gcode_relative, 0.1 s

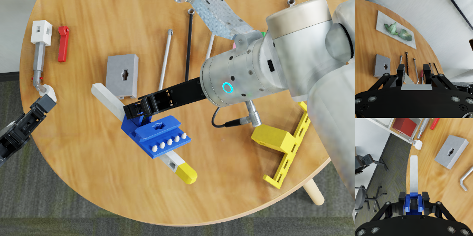R 505 42 118, -4 85 -52, 51 -43 -74, 24. L 484 160 173, 85 -40 -35, -7 -74 67, 25. Camera 309 -208 715, 28 31 -91, 10 -95 -29

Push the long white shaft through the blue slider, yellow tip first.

T1 G91 G1 X0.3 Y1.0 Z-3.3 A-1.7 B-2.4 C2.7 S0.0
T2 G91 G1 X2.2 Y-0.7 Z0.0 A3.6 B-0.3 C-2.1 S25.3
